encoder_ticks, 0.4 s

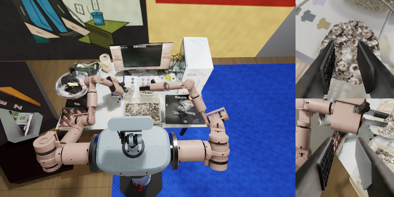R joints -53 69 64 -93 86 70 12, 481 -37 258, 16 91 -38, 44 -41 -80, 26. L joints 34 97 80 47 -19 -89 -115, 597 103 67, 24 -52 -82, -91 -42 0, 27. Camera -170 -46 1278, 49 -2 -87, -3 -100 1
1450,2831,2780,995,3031,2845,2183,26,2431,3151,2958,2587,1827,1041,738,27

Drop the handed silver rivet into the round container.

1446,2832,2779,995,3031,2843,2184,26,2400,3136,2947,2706,1820,894,697,28
